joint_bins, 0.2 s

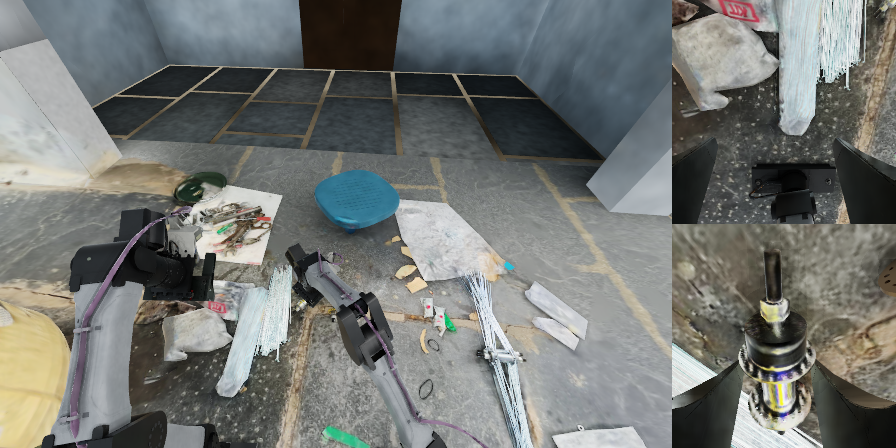R joints 36 145 128 -60 11 76, 433 64 20, 28 -2 -96, -64 -75 -17, 51. L joints 11 85 110 -88 6 9, 270 288 319, 46 -1 -89, 0 -100 1, 87. Camera -44 -53 876, 70 2 -71, 3 -100 0

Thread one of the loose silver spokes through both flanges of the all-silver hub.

123 104 94 150 110 124 154 128 128 128 128 128 128 255
